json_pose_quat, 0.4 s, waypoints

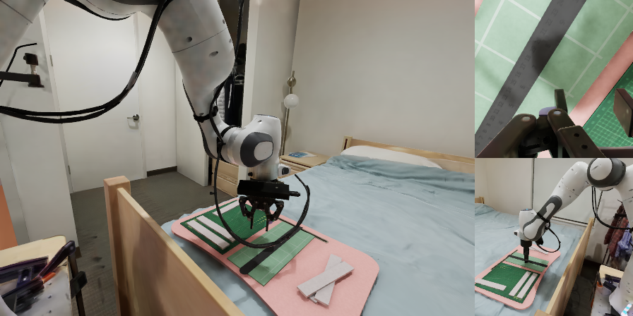R 611 -35 84, 3 -2 -100, -62 79 -3, 44. Camera 156 -421 458, 64 72 -26, 76 -65 7
{"arm": {"position": [0.611, -0.035, 0.084], "rotation": [0.012, -0.327, 0.945, -0.013], "gripper": 0.044}}

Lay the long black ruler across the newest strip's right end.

{"arm": {"position": [0.640, -0.085, 0.052], "rotation": [0.000, -0.061, 0.998, 0.000]}}
